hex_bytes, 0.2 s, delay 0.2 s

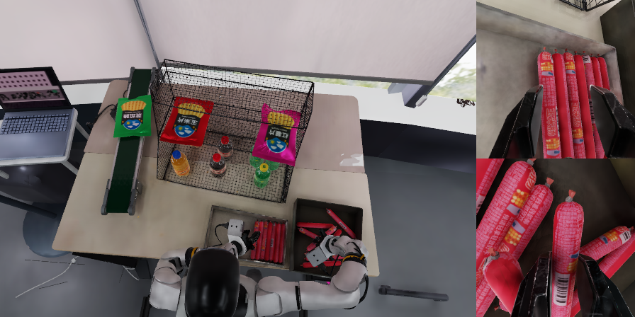R 296 1081 190, -21 94 25, -56 -33 76, 16. L 65 1052 220, 56 59 58, 81 -55 -23, 37. Camera 1113, 1 90 44, 100 -1 0

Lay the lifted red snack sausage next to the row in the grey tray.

7FD8297977D77F57FDFFF7ED7FA80680980180A88B
